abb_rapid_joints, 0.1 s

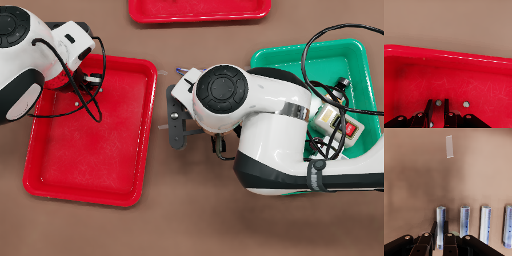R joints 3 53 49 -102 -53 129 -15, 428 -57 17, 0 -1 -100, 100 6 0, 12. L joints -14 33 -13 -117 12 147 -35, 520 249 17, -1 0 -100, -1 -100 0, 21. Camera 307 -18 865, 14 2 -99, -2 -100 -2
T_ROB_R: MoveAbsJ [3.2,53.3,49.4,-102.5,-53.3,128.9,-14.7], vmax, fine, tool0;
T_ROB_R: g_MoveTo 12.4;
T_ROB_L: MoveAbsJ [-13.9,33.0,-12.9,-116.8,12.1,147.1,-34.9], vmax, fine, tool0;
T_ROB_L: g_MoveTo 20.7;

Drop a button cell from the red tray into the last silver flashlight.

T_ROB_R: MoveAbsJ [3.7,53.7,49.2,-101.7,-53.4,128.7,-14.8], vmax, fine, tool0;
T_ROB_R: g_MoveTo 0.3;
T_ROB_L: g_MoveTo 20.1;
